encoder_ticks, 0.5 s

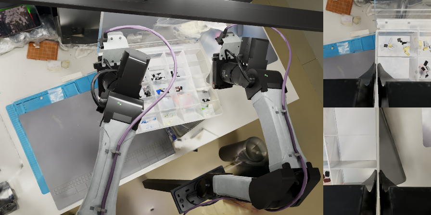R joints -22 87 74 -48 -8 -9, 325 -342 162, 49 -4 -87, -17 -98 -5, 2. L joints -37 111 102 -41 -21 -19, 422 -26 192, 69 -8 -72, -16 -99 -5, 2. Camera 209 135 936, 10 -35 -93, -39 -88 28
1796,3037,2888,1497,1954,1941,2,1627,3307,3205,1579,1810,1833,2

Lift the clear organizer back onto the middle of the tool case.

1651,3112,2988,1480,1867,1806,0,1534,3466,3460,1466,1740,1755,0
